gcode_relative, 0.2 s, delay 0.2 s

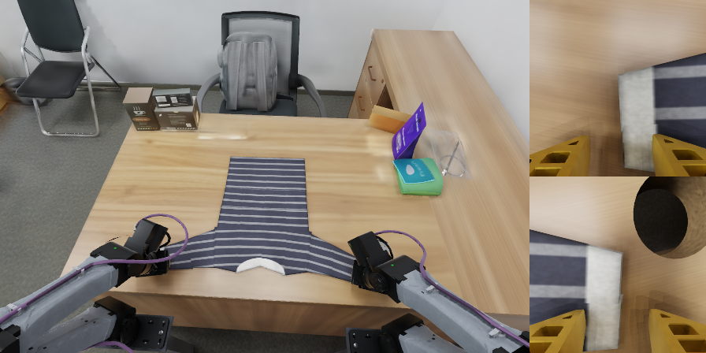R 170 -299 19, 30 -17 -94, -23 -97 10, 37. L 176 310 19, 32 15 -93, 18 -98 -9, 36. Camera -72 -22 818, 58 3 -81, 6 -100 0

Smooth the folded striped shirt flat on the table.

T1 G91 G1 X0.0 Y0.0 Z0.0 A0.0 B0.0 C0.0 S32.3
T2 G91 G1 X1.7 Y0.4 Z0.6 A-0.1 B-0.3 C0.1 S32.7
